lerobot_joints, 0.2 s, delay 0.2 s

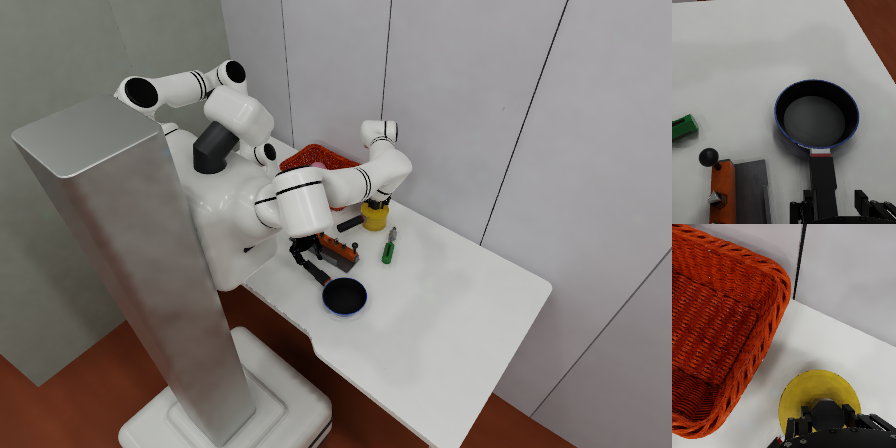R joints 70 103 -117 -41 -124 -70 186, 476 -96 87, 22 12 -97, 46 -89 0, 37. L joints -81 -97 8 -92 -14 6 119, 189 -74 66, -8 -57 -82, -99 14 0, 45. Camera -392 -618 1027, 55 43 -72, 62 -79 0
{"right_j1.pos": 70.1, "right_j2.pos": 102.7, "right_j3.pos": -117.4, "right_j4.pos": -41.4, "right_j5.pos": -123.6, "right_j6.pos": -69.5, "right_j7.pos": 186.5, "right_grip.pos": 59, "left_j1.pos": -80.8, "left_j2.pos": -97.1, "left_j3.pos": 8.2, "left_j4.pos": -92.2, "left_j5.pos": -14.3, "left_j6.pos": 6.3, "left_j7.pos": 119.1, "left_grip.pos": 73}

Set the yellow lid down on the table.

{"right_j1.pos": 70.1, "right_j2.pos": 102.5, "right_j3.pos": -117.3, "right_j4.pos": -42.2, "right_j5.pos": -123.7, "right_j6.pos": -69.6, "right_j7.pos": 186.8, "right_grip.pos": 0, "left_j1.pos": -80.8, "left_j2.pos": -97.1, "left_j3.pos": 8.2, "left_j4.pos": -92.2, "left_j5.pos": -14.3, "left_j6.pos": 6.3, "left_j7.pos": 119.1, "left_grip.pos": 75}
